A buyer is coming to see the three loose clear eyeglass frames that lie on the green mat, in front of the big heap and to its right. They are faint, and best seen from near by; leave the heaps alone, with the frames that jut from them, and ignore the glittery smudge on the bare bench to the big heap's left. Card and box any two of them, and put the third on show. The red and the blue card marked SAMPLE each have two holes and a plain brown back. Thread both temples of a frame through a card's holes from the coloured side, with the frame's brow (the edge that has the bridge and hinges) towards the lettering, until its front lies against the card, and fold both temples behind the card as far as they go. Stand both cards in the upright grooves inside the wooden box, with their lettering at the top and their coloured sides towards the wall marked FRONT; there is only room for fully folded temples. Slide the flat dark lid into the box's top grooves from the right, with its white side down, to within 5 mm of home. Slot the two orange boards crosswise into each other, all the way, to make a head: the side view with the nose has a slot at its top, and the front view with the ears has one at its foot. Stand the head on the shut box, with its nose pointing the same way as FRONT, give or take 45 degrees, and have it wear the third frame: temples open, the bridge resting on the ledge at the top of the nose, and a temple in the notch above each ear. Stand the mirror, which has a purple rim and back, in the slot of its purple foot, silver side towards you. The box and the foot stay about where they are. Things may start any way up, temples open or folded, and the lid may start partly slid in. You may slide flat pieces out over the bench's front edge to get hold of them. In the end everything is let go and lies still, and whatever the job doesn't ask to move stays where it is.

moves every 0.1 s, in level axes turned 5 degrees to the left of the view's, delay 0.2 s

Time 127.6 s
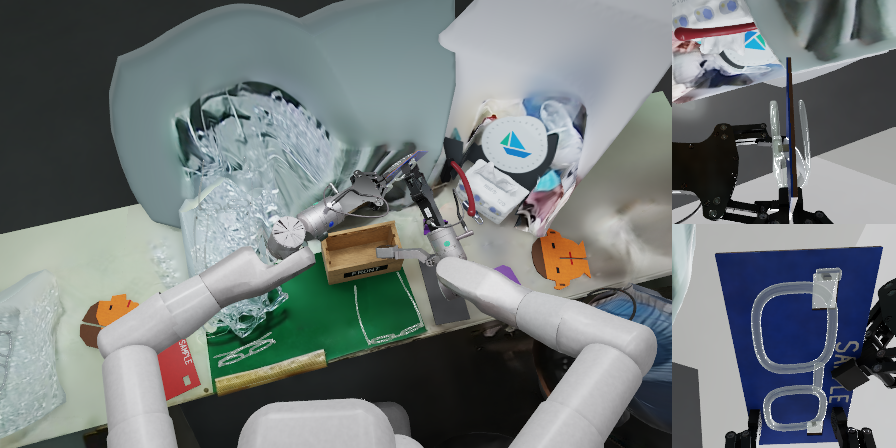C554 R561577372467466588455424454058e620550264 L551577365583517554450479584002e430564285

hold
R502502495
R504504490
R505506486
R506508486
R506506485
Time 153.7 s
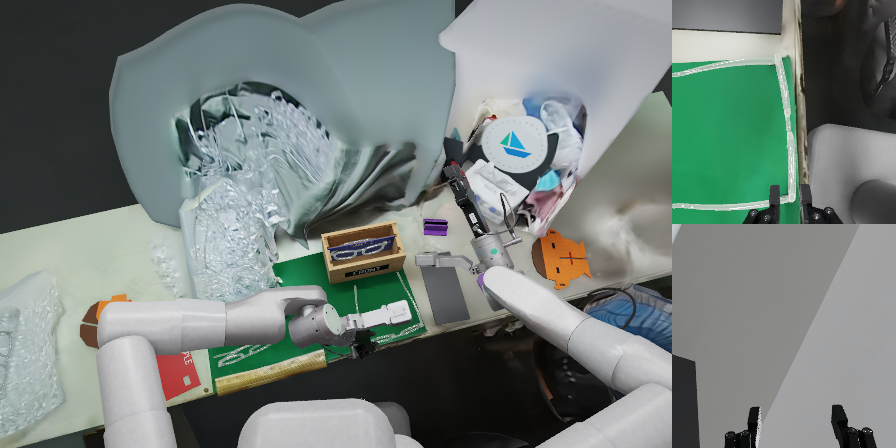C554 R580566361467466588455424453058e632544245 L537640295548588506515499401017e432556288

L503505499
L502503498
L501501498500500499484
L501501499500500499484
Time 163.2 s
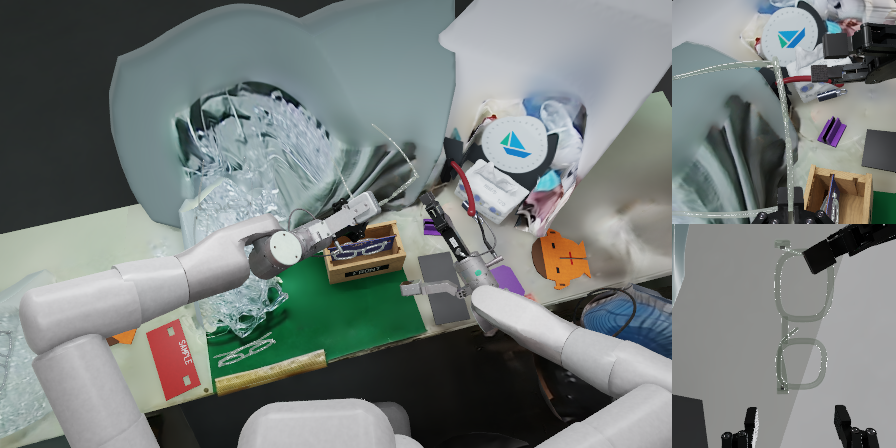C554 R565574351455469584467418453062e632545246 L538582348569550553541533415004e429513281

R494506495499498501500
R494506496
R494506495498498500500
R496504496
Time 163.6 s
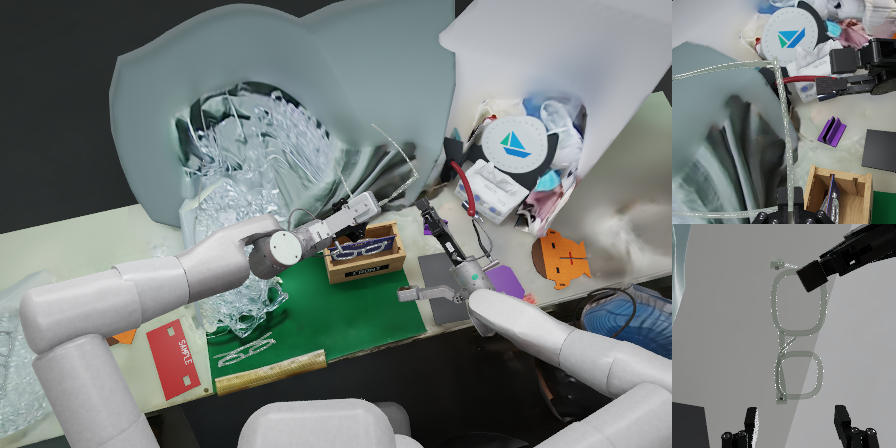C554 R563576349454470583469417453062e632546246 L538582348569550553541533415004e429513281

R499502498
hold
hold
hold
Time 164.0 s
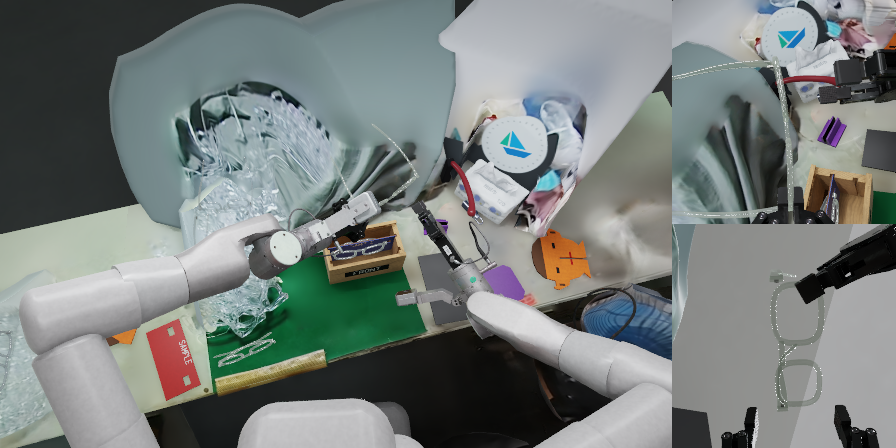C554 R562577348453471583470417453062e632546246 L538582348569550553541533415004e429513281

R495497507
R491494513
R490491514500500499500
R493494508
R494494506
R495496507
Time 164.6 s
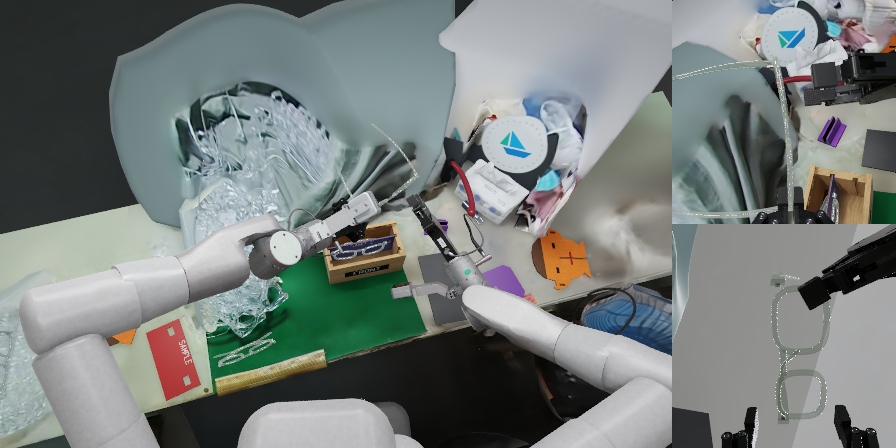C554 R559575353453472584468417454062e631546249 L538582348569550553541533415004e429513281

R495495508
R496497507
R496497506
R496497506
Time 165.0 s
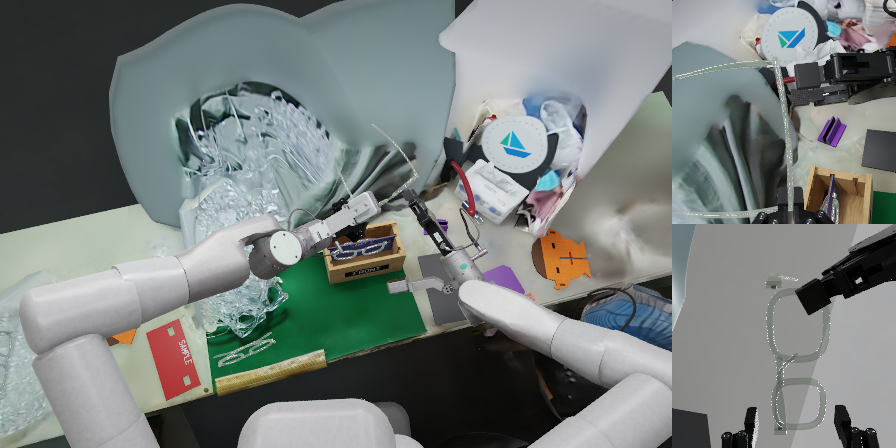C554 R557574355452472583468417454062e630546251 L538582348569550553541533415004e429513281

R496496507
R497497505
R498499503500500500460
R499500501500500500460
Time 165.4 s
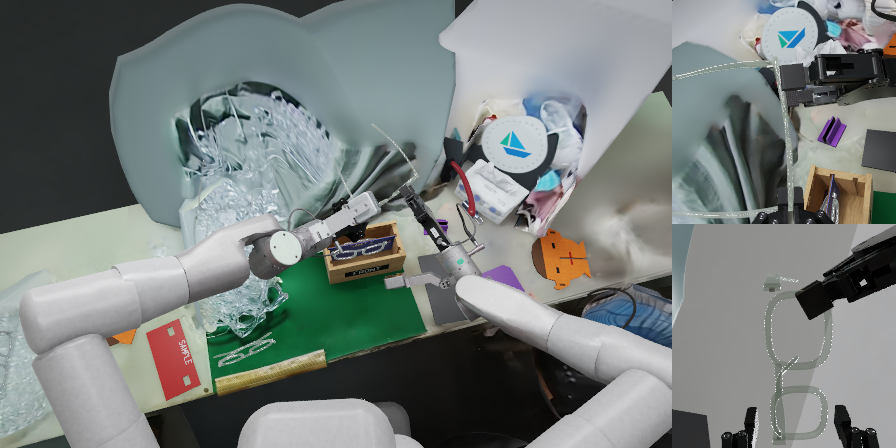C554 R556573357452472583468417454062e629546252 L538582348569550553541533415004e429513281

R500499501500500500460
R500499500500500500460
R500499500500500500460
R500500500500500500460
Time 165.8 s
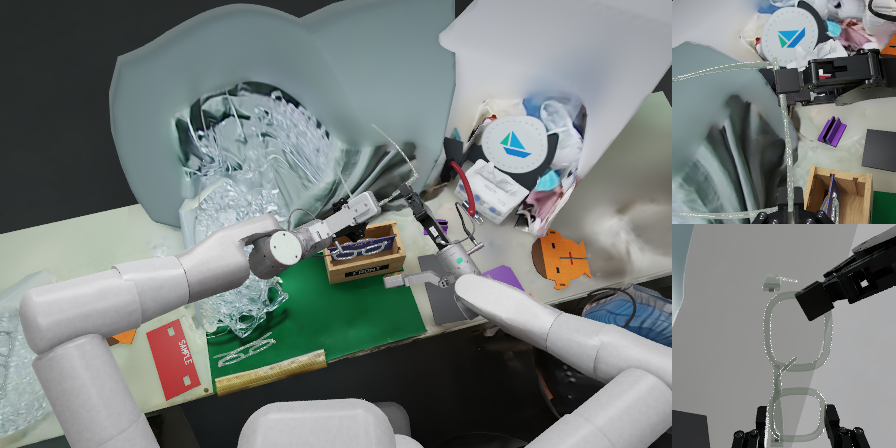C554 R556573357452472583468417454046e629546252 L538582349569550553541533415004e429513281

hold
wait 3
R500500500500500500514
R500500500500500500507
R500500500500500500505
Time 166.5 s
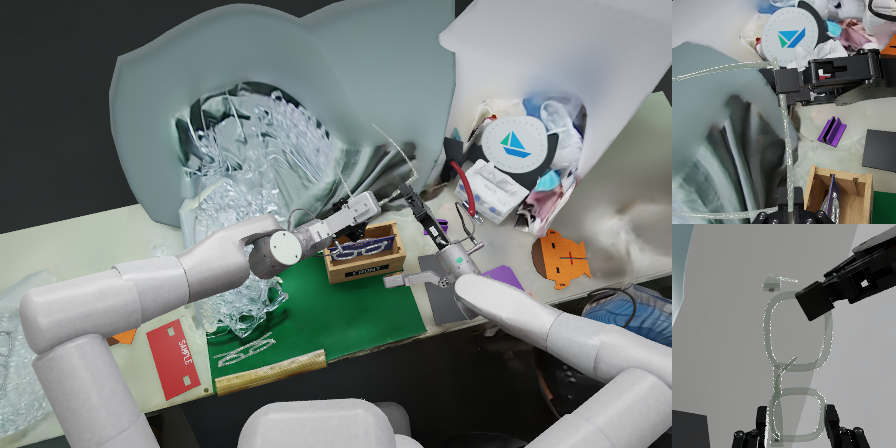C554 R556573357452472583468417454050e629546252 L538582349569550553541533415004e429513281

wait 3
R499499501
R499499502
R499499502500500500460
R499500501500500500460
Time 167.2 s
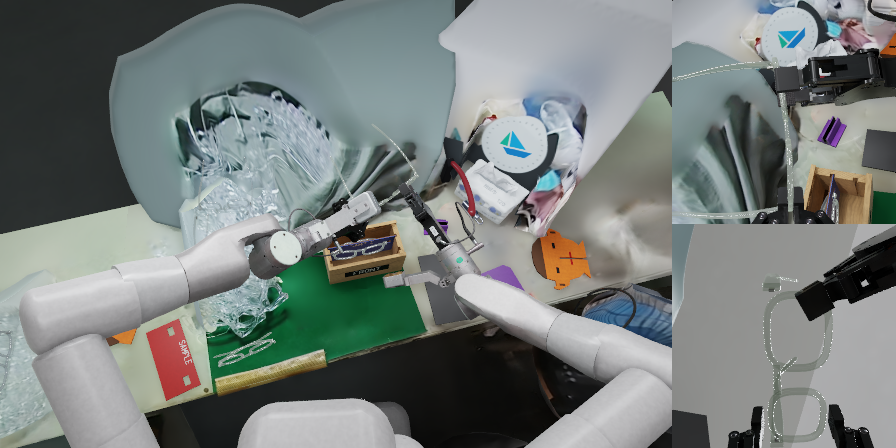C554 R556573357452472583468417454053e629546252 L538582349569550553541533415004e429513281

R499500501500500500460
R499500501500500500460
R499500500500500500460
hold
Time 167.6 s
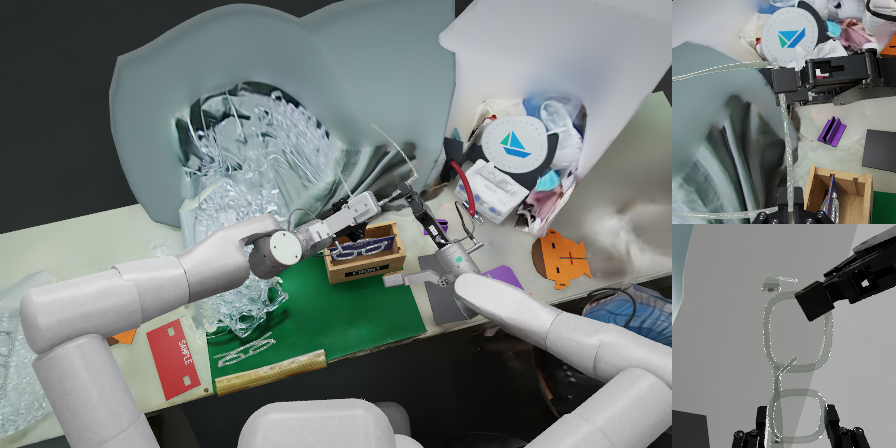C554 R556573358452472583468417454046e629546253 L538582349569550553541533415004e429513281

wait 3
L500500500500501500516
L500500500500501500516
L499500501501500500512
hold
hold
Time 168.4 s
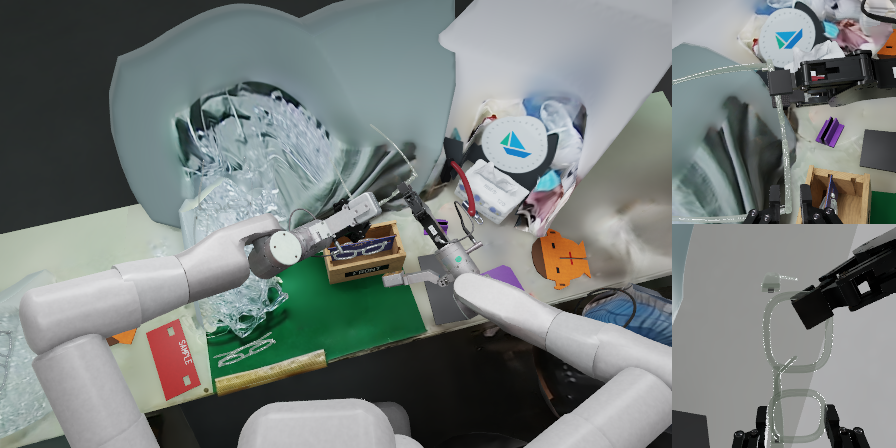C554 R556573358452472583468417454046e629546253 L538582348570549552540533415018e429513281

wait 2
L497498498
L495496496
L494494495
L494495496
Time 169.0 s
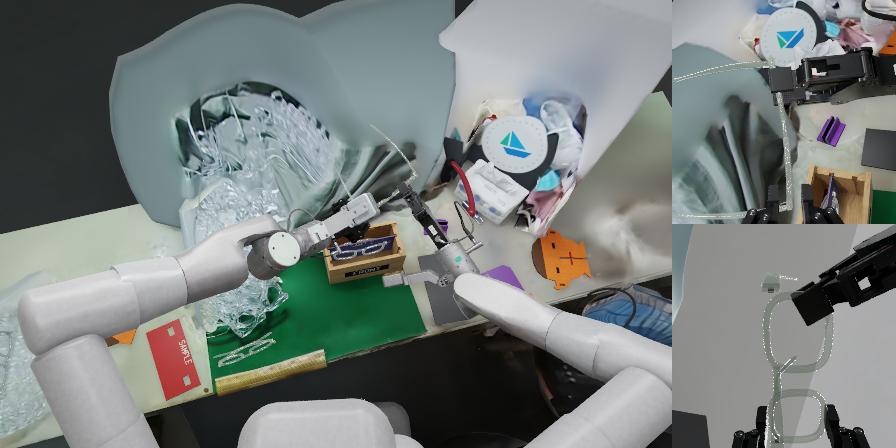C554 R556573358452472583468417454046e629546253 L537582348570549552540533415018e428513281

L494496497
L495496498
L496496498
L496496498
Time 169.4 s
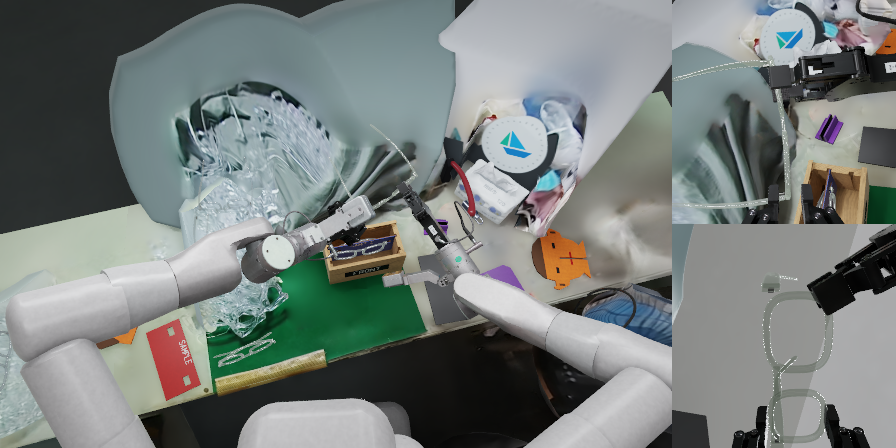C554 R556573358452472583468417454046e629546253 L535581346570549552540533415018e426512279

L496497498e493503498
L496497498e493503498
L498497497
L498497497
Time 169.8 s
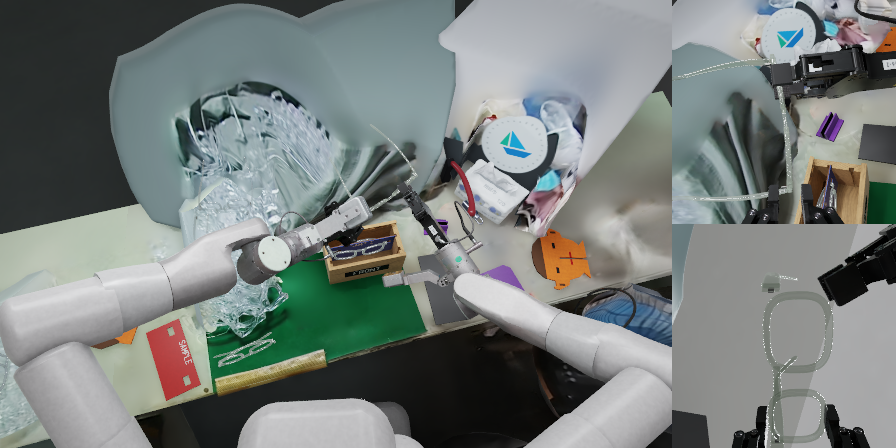C554 R556573358452472583468417454046e629546253 L533579345569549552540533415018e424512278

L497496498
L497495499
L497496498
L497496497
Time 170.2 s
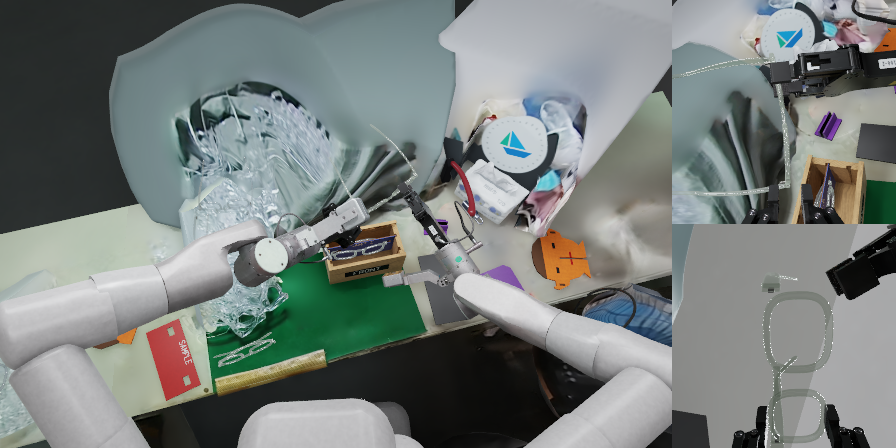C554 R556573358452472583468417454046e629546253 L532579344570549552541533415018e422512278

L497496498
L496497498
L498498499
hold
